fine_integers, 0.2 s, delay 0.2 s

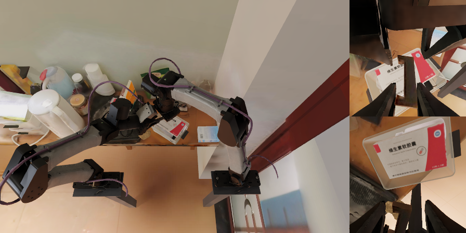R 244 3 188, 10 5 -99, -78 -62 -10, 42. L 225 49 185, 37 -79 -49, -91 -41 -2, 21. Camera -184 -23 922, 50 -1 -87, -1 -100 1
24351,284,18792,-27514,13323,-1016,4166,22489,4917,18510,19533,-12750,11566,2099

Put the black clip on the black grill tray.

24468,334,19634,-27390,13316,-1032,4234,21799,5867,18912,19590,-12738,11517,0
